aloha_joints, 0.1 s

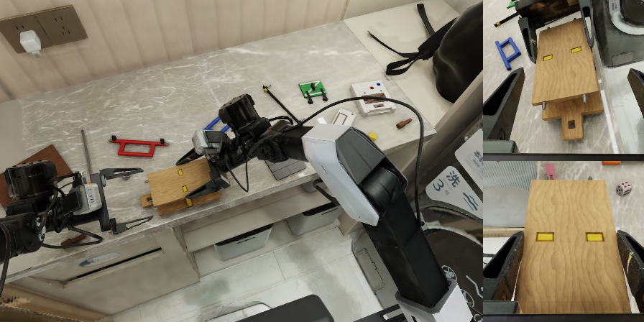R joints 25 137 -101 7 56 -43, 422 20 75, -1 93 -38, 100 2 1, 79. L joints -10 119 -70 -5 -70 69, 394 114 114, 7 -97 -25, -94 2 -35, 92. Camera 81 10 675, 49 -16 -85, -31 -95 0
[-0.169, 2.082, -1.216, -0.092, -1.220, 1.209, 0.91, 0.441, 2.388, -1.763, 0.116, 0.977, -0.743, 0.79]

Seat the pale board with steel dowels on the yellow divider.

[-0.169, 2.082, -1.216, -0.092, -1.220, 1.209, 0.91, 0.441, 2.388, -1.763, 0.116, 0.977, -0.743, 0.91]
